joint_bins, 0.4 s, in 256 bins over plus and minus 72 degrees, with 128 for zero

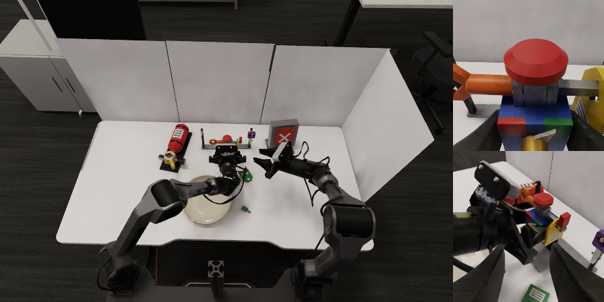R joints -1 92 -48 -86 -56 53, 368 -139 226, 48 81 -33, 86 -51 -1, 36. L joints -56 131 -89 -87 -52 59, 460 -19 122, 92 6 -40, 7 -100 -1, 48. Camera -153 -35 1028, 55 2 -83, 5 -100 1

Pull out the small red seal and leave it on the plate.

128 128 128 128 128 128 91 129 130 126 129 129 127 95
